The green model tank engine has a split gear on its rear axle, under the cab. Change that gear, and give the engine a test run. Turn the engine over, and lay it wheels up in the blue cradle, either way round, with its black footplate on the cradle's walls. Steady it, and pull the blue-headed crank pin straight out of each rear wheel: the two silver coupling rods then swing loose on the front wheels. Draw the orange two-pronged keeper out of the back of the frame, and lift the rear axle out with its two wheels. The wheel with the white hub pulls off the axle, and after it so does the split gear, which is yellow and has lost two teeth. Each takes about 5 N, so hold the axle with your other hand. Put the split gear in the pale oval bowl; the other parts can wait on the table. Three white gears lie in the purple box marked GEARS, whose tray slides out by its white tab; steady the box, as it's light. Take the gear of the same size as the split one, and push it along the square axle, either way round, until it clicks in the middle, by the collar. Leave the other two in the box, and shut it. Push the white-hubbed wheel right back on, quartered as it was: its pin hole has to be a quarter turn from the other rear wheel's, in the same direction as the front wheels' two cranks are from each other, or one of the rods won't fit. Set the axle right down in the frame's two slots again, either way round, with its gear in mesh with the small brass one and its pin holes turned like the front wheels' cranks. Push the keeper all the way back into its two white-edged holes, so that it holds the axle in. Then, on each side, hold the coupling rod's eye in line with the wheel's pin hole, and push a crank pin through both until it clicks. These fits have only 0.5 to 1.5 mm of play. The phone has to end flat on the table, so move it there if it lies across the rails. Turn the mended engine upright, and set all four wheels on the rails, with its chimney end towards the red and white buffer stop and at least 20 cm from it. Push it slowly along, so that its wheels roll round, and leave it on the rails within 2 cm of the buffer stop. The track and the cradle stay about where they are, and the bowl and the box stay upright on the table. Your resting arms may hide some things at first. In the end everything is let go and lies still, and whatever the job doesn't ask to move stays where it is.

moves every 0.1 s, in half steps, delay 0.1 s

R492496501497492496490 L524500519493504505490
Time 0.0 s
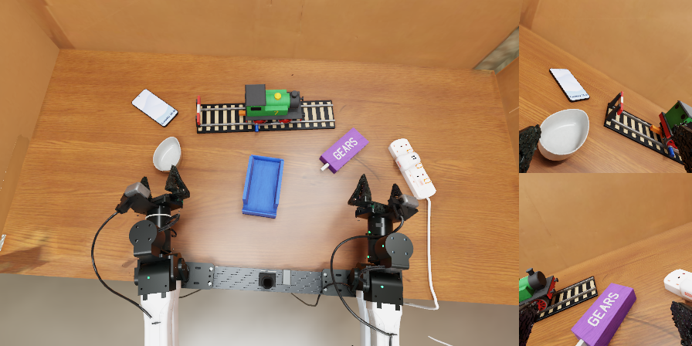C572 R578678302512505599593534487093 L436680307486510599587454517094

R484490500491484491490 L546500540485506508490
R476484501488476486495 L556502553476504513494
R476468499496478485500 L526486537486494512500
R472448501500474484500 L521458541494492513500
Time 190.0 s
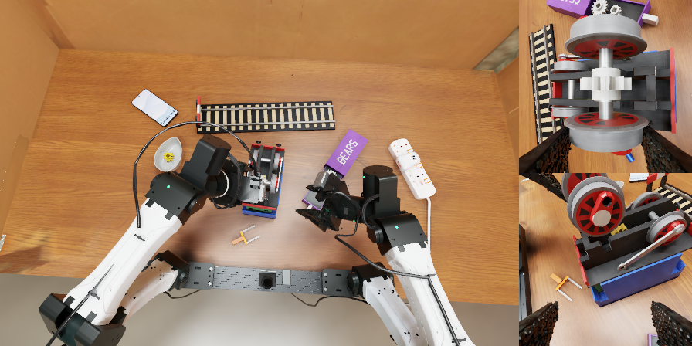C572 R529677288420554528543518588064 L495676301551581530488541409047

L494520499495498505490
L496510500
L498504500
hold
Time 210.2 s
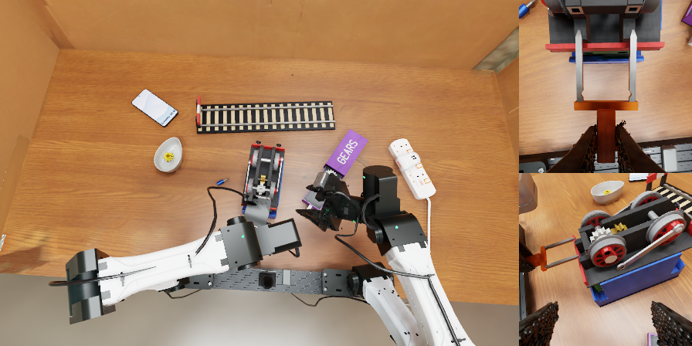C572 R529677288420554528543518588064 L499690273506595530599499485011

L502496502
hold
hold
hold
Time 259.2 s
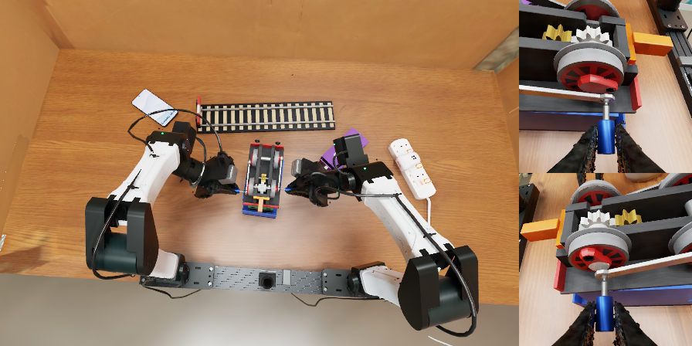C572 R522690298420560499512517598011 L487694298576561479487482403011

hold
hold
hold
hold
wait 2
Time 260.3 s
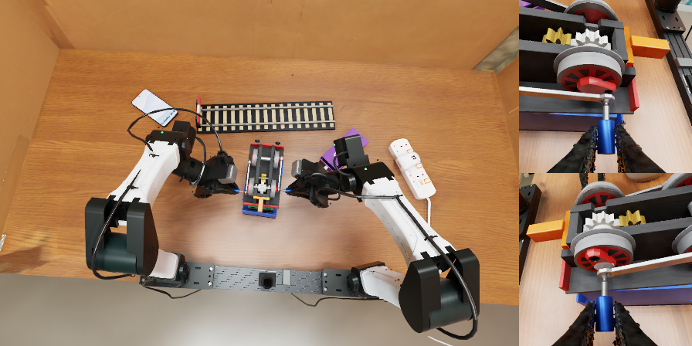C572 R522689297420560499512518598011 L487693298576561478487481403011

R498490500
R498490500
R498492500
R500494500
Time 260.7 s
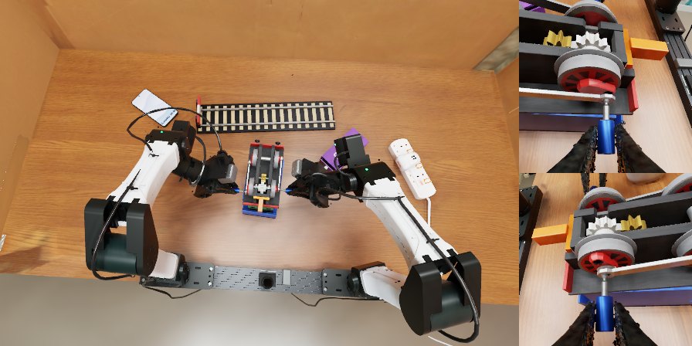C572 R522688297420560499512518598011 L487692298576561478487481403011

hold
hold
hold
hold
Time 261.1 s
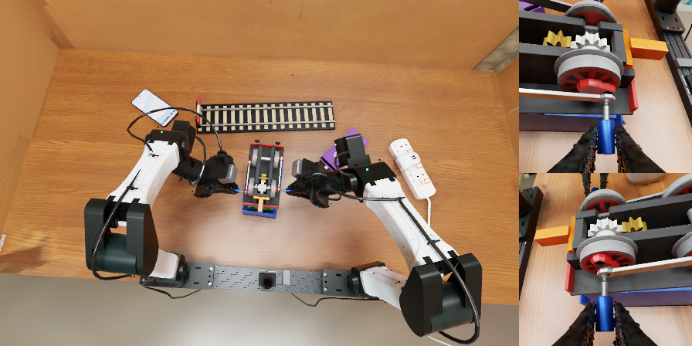C572 R522687297420560499512518598011 L487692298576561478487481403011

R500496502 L498498500
R500494500 L500496500
R500492500 L500492500
R500492498 L500492500
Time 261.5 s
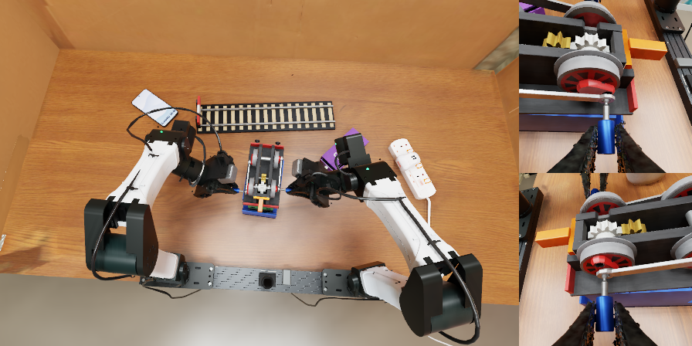C572 R522687297420560499512518598011 L487692298576561478486482403011

R500492498 L500494498
R500492498
R500492498
R498492498
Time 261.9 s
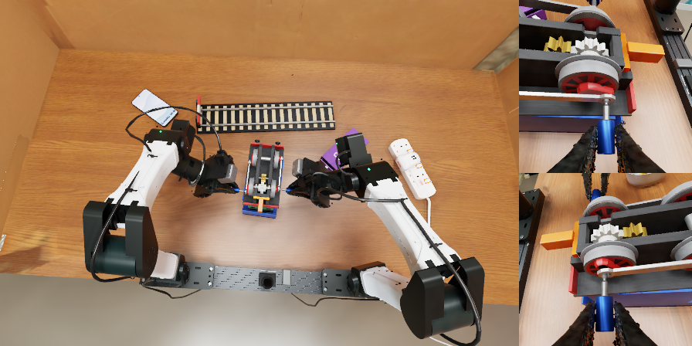C572 R522686297420560499512518598011 L487691298576561478486482402011

R498496500
hold
hold
hold
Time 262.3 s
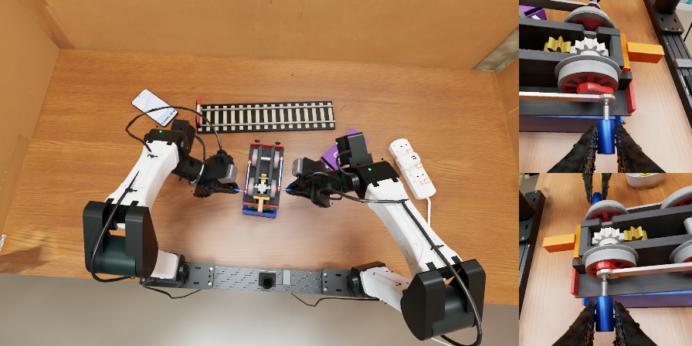C572 R522684296420560499512517598011 L487691298576561478486482402011

L500502500
R500502500 L502502500
R498502500 L504502498
R498504500 L506502499
R496504500 L506502499
R496504500 L508504499
R496504502 L506504499
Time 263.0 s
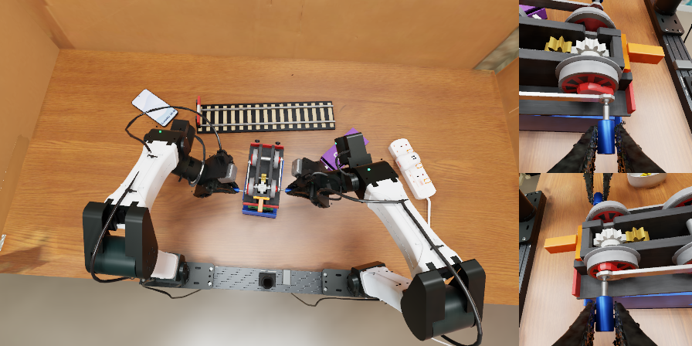C572 R521684296420560498512518598011 L487691298576561479488482403011

R496506502 L506504497
R496506502 L504504497
R498506502 L504504497
R500506500 L504504497
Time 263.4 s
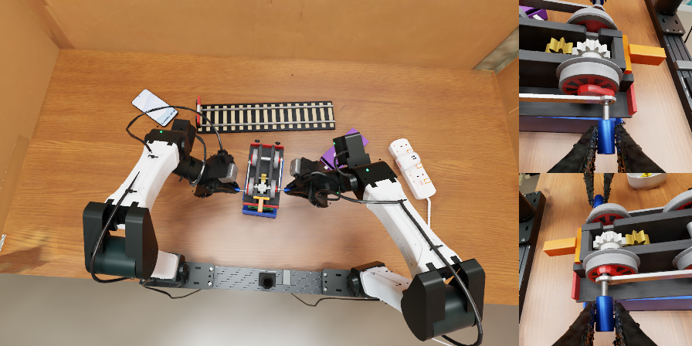C572 R520684296420560499512518598011 L487691298576561479488482403011

R500504500 L502504496
R500506500 L502502496
R500504500 L500502496
R500506500 L500502496
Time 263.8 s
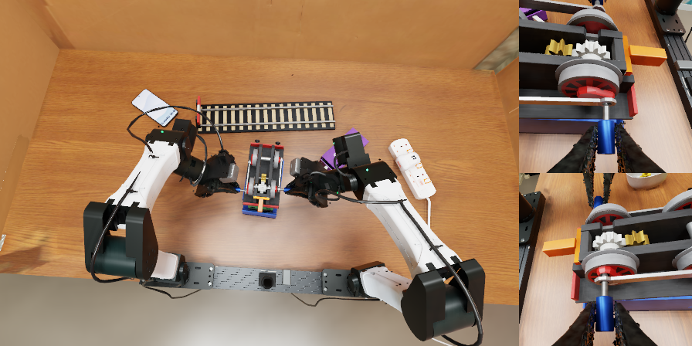C572 R520684297420560499512517598011 L488691298576561479487482402011

R500506498 L500502496
R500506498 L500502496
R500506496
R500506496
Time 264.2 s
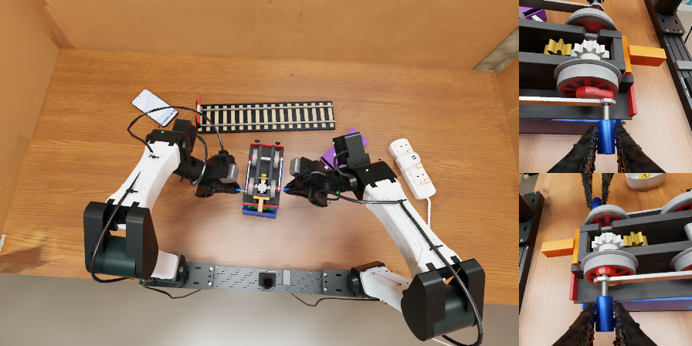C572 R520684297420560499512517598011 L488691298576561478487482403011

R502506496
R502506496
R502506496
R500504496
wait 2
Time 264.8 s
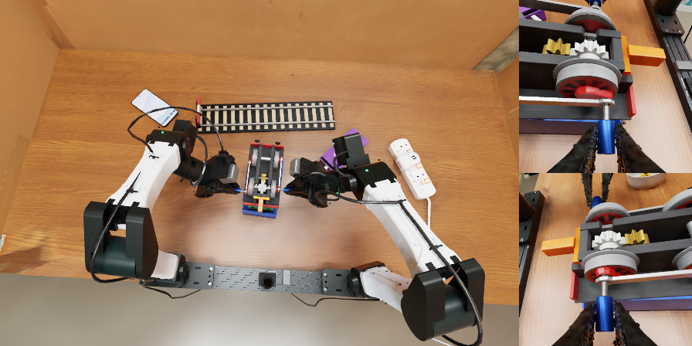C572 R520685296420560499512517598011 L488691298576561478487481403011

hold
hold
R494500501 L506500499
R486500502 L514500500
R480500502 L518500498
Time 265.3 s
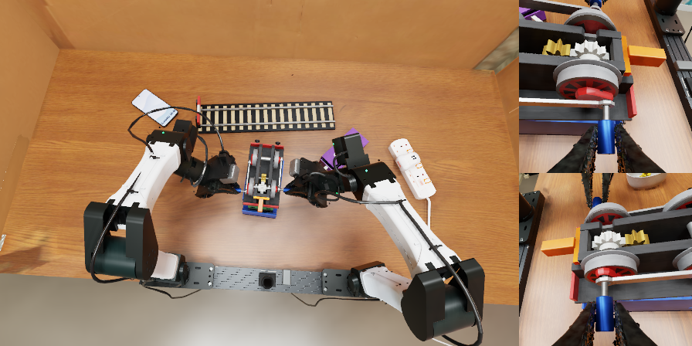C572 R520685297420560499511517598011 L488691298576561478487482403011

R482502500 L518500498
R486502500 L514498498
R490502501 L512498499
R490502501 L510498499
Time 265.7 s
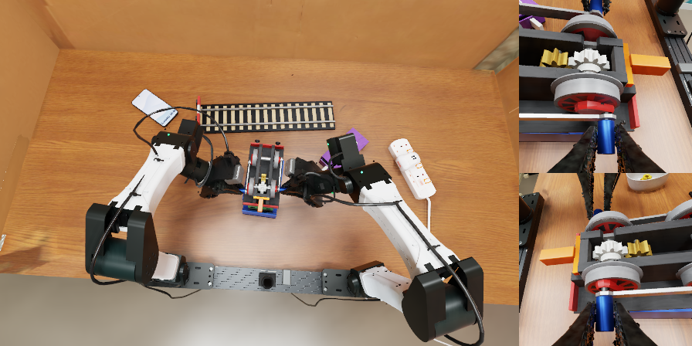C572 R517685297420560499512517598011 L491691298576562479487482402011

R490502501 L510498499
R490500501 L510498499
R490500501 L510498499
R492500501 L510498499
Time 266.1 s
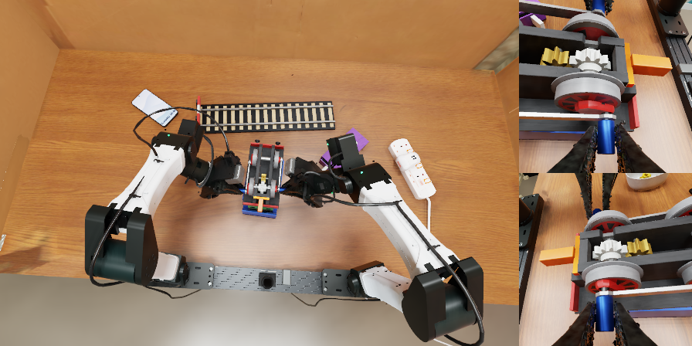C572 R517685297420560499513518597011 L491691298575562479488481402011

R496500502 L504496500
R502500502 L498496500
L498496502
L498498502
L498498504
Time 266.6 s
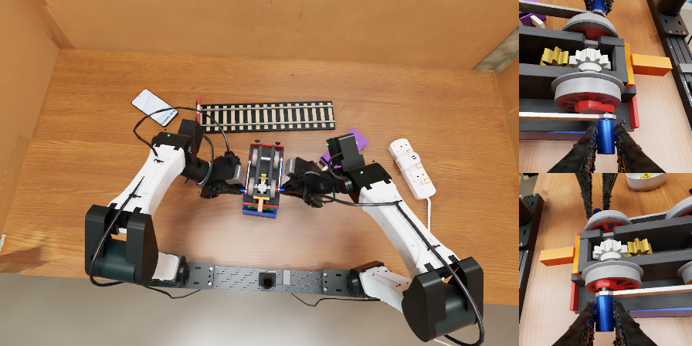C572 R517685297420560499513518598011 L491691298575562479488482402011

L498498504
L500498502
L500496504
L500498504
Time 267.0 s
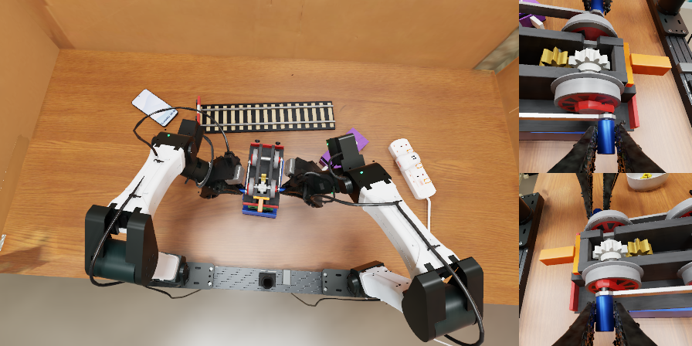C572 R517685297420560499512517598011 L491691298575562479487482402011

L500498502
hold
hold
L502496502
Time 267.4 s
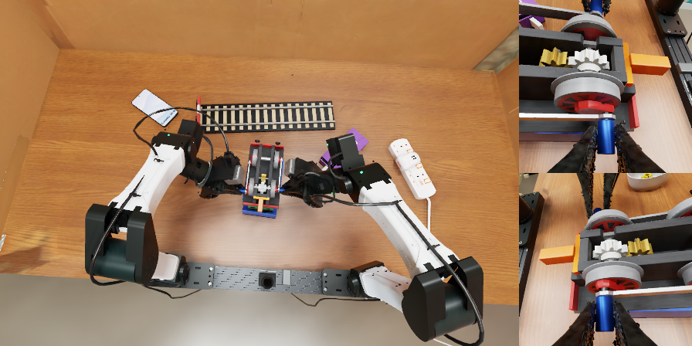C572 R517685296420561499512517598011 L491691298576562479487482402011

L502496502
R500498504 L502496502
L500498504
L500498504
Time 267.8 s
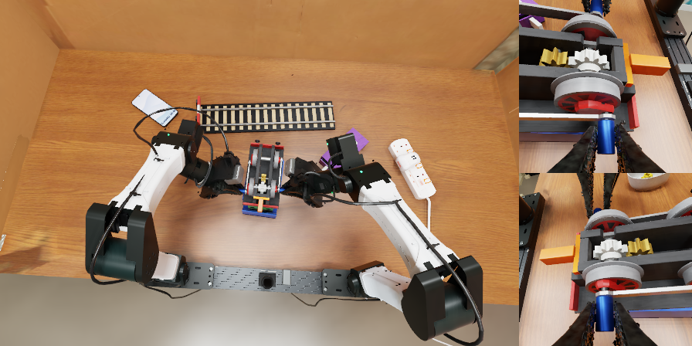C572 R517685296420560498512518598011 L491691298576561478487482403011

L502498502
hold
hold
R500498502502500500522 L500498502502500498540
R500498502502500500522 L500498502502500498540
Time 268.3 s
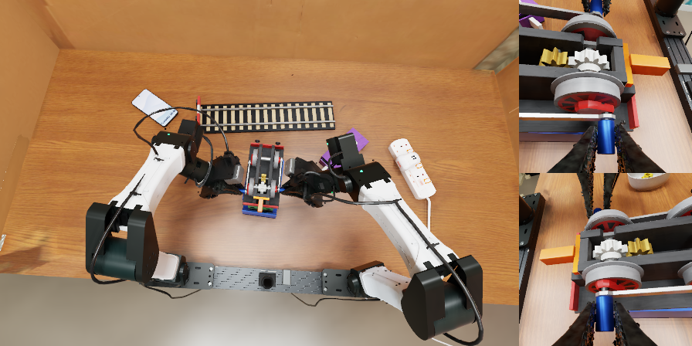C572 R517685296420560498512518598013 L491691298576561478487481403017

R500498502502500500515 L500500502502500500532
R500494502 L496506502502500504508
R500494502 L494506501501500506500
R500494502 L494506501501500506500
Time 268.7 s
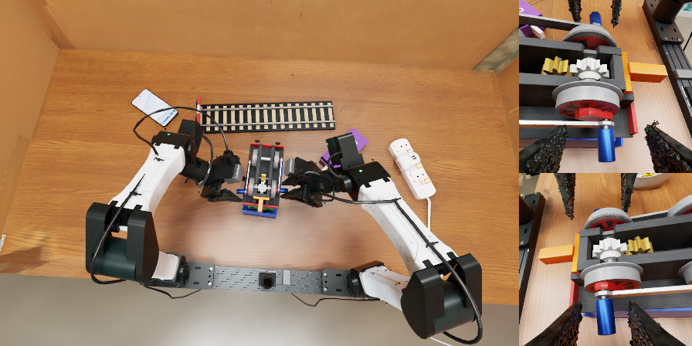C572 R517686297420560498512519598031 L492690298578559478487482403055

R500494502 L494506501501500506500
R500496502 L494506501
R500496500 L496504502
R500496500
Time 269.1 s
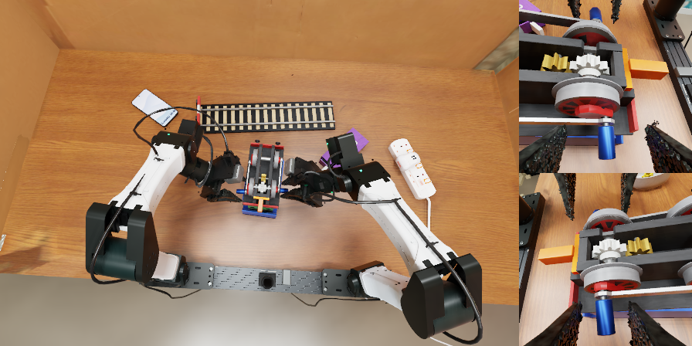C572 R517685297420560498512518598031 L491691298577560478487482403055

hold
hold
R508490501 L492492503
R516486500 L481486504
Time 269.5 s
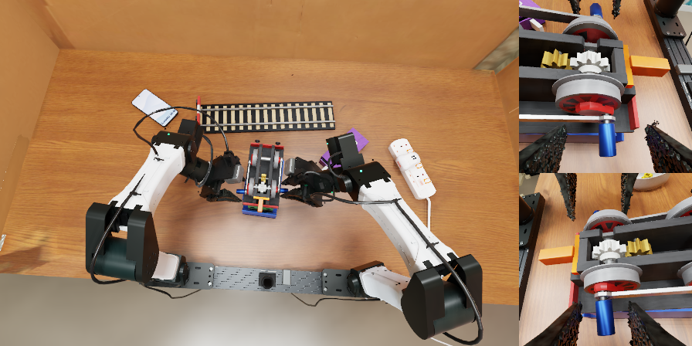C572 R517685297420560498511518598031 L491691298576561478487482403055

R532476500 L460470513
R544468501 L445460520504496500500
R538468503 L451466522508498501500
R544458501507498505500 L480482518503488508500
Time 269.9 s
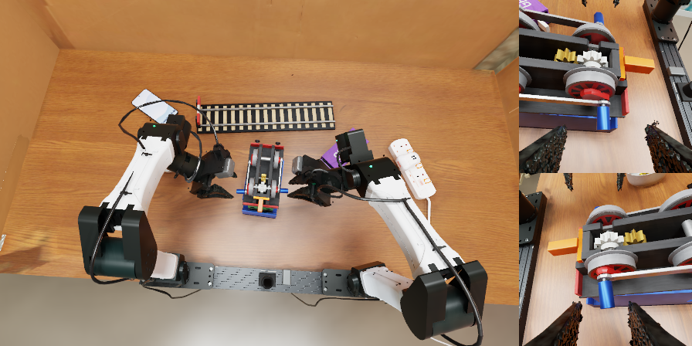C572 R522682297421562498513519597031 L485684299576561479490479403055

R555452497503496504500 L505494513498478514500
R544460501505496505500 L509496505492476513500
R544460505511494505500 L515492490484468514500
R552460502505496505500 L520500488480464516500
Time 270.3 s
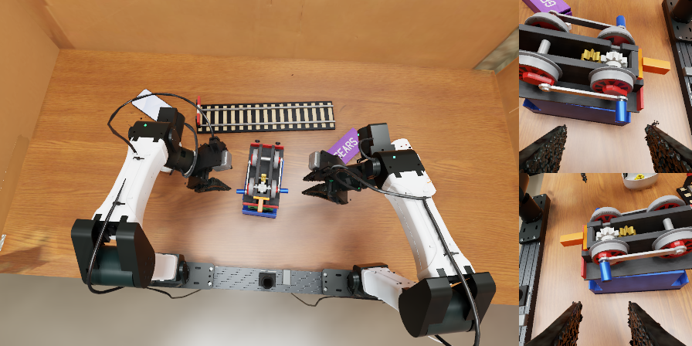C572 R531674296421562499514519597031 L484681304574566490501484401055

R542470505503496504500 L516506484478468513500
R521488509505494505500 L516508484474462515500
R505502505502494504500 L518512486474458519500
R502506502 L522508487473452521500
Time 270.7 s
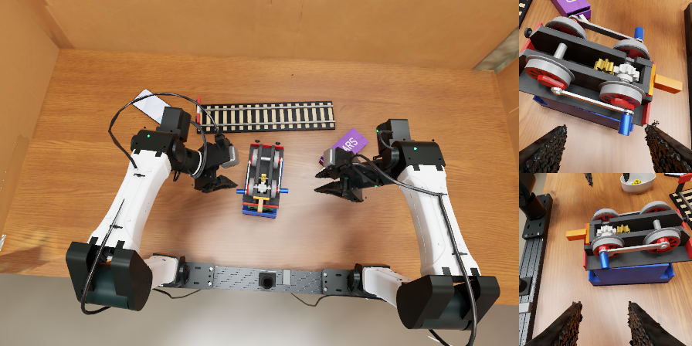C572 R537669297421561500512515598031 L487679305571571499517482403055

R502504500496500503500 L520508488473446523500
R500504500494502503500 L517512490471444525500
R500504500492502503500 L513516492471442525500
R500504500494502503500 L512514499475440525500
